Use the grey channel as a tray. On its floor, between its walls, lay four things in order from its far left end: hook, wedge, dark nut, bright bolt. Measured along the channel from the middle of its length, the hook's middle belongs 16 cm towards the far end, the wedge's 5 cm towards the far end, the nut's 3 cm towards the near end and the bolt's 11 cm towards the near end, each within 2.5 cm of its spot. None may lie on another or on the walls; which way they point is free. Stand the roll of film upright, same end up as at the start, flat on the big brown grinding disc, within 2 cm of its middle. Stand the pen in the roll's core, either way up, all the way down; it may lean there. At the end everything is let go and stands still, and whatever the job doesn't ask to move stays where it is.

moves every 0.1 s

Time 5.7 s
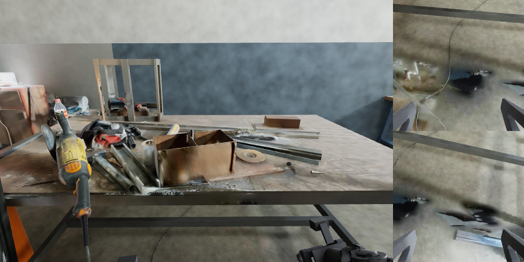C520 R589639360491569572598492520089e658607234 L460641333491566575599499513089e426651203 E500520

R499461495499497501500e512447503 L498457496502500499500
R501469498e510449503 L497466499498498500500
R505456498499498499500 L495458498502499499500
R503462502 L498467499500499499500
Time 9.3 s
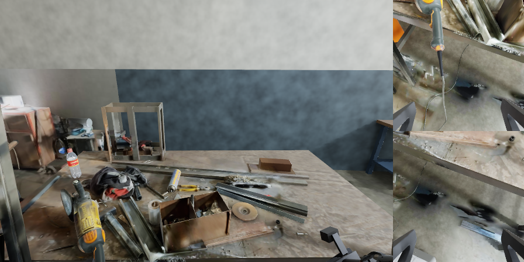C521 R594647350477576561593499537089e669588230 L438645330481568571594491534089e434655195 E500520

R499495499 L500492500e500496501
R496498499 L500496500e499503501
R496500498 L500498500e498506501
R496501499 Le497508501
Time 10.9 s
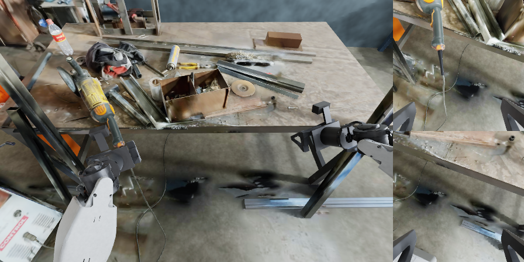C555 R596642351476576561593499537089e672582231 L441640329481569570593491535089e439648195 E500555

E500516
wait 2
B505501500
B510501500
B515502500
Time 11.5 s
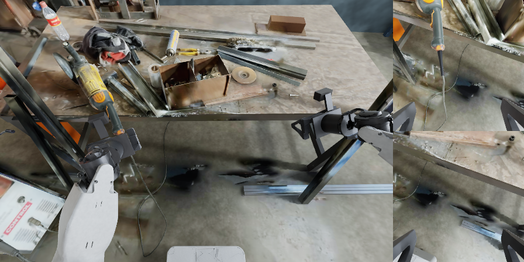C558 R596641351476576561593499537089e672582232 L441639330481569570593491535089e438647195 E500558

B518503500
B519504500
B520504500
B520504500
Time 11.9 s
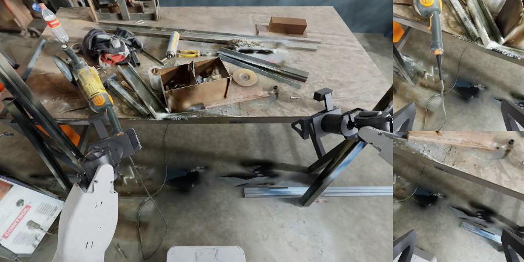C558 R598642345477576561593499536089e672582225 L442640327482569570594491533089e438648192 E500558

B520503500
B520503500
B519504500
B519504500
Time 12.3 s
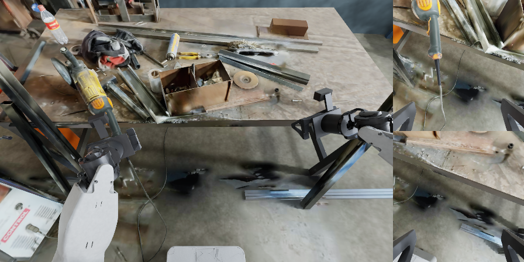C558 R595640347477576561593499536089e669580226 L439638329482569570594491533089e434646194 E500558

B519504500
B519504500
B520504500
B520504500
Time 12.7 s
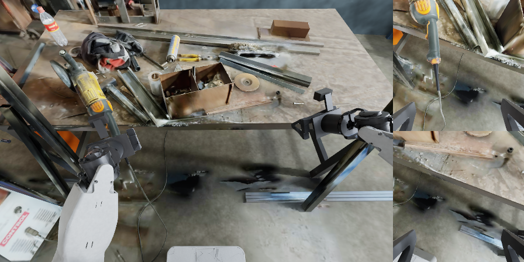C558 R589638351476576561593499537089e664578231 L433636330481569570593491534089e431644195 E500558

B520504500
B520503500
B520503500
B519503500
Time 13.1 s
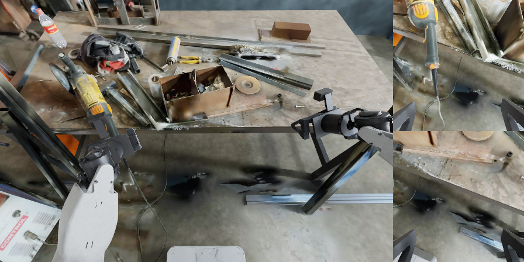C558 R592637344477576561593499536089e666577224 L436635325481569570594491534089e432643190 E500558

B519504500
B519504500
B519504500
B520504500
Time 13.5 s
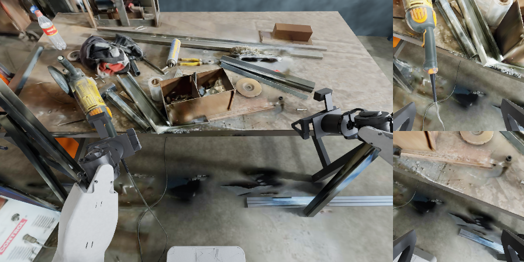C559 R595643343478576561594499535089e668583222 L439641325482569570594491533089e434649190 E500558

B520504500
B520504500
B520504500
B520503500
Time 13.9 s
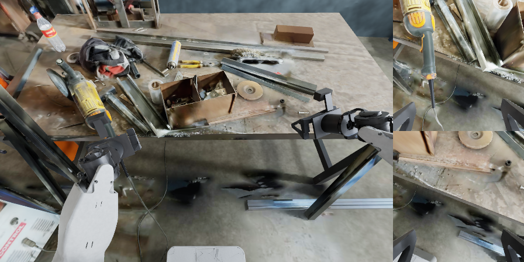C559 R593640341476576561593499537089e668580222 L437638321481569570593491535089e435646186 E500558

B519503500
B519503500
B519504500
B519504500
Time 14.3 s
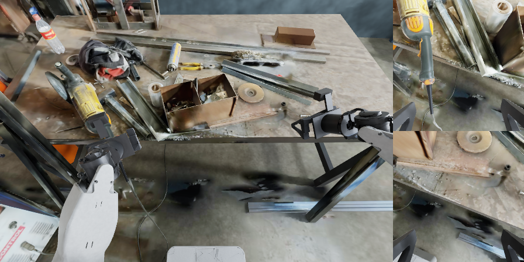C558 R593640349476576561592499538089e670580231 L438637327480569570593491535089e437645192 E500558

B520504500
B520504500
B520504500
B520504500
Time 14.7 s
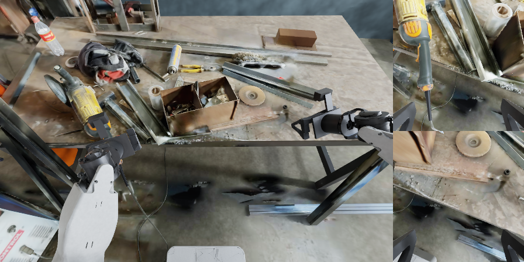C558 R594638346476576561593499537089e670578227 L439635325481569570593491535089e436644190 E500558

B520504500
B519504500
B519504500
B519503500
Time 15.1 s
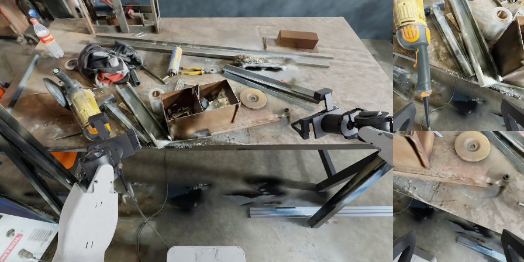C558 R595644342476576561593499537089e671584223 L440641322481569570593491535089e437650187 E500558

B520503500
B520503500
B520504500
B520504500
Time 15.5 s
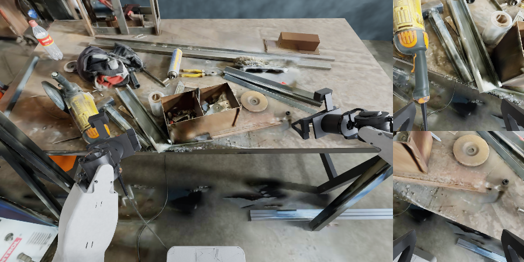C558 R591642346476576561593499538089e667582227 L436640325481569570593491535089e434648190 E500558

B520504500
B519504500
B519504500
B519504500
